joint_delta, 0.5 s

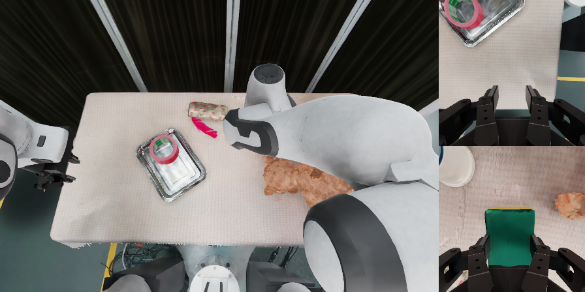R joints 8 24 5 -124 -5 148 50, 555 -119 70, 2 -1 -100, -98 -21 -1, 50. L joints 9 -34 9 -154 7 120 57, 335 365 273, 0 1 -100, -100 -2 0, 38. Camera 188 -22 846, 36 2 -93, 4 -100 -1

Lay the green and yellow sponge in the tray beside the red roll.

R602420573430485476548460 L500500500500500500500501
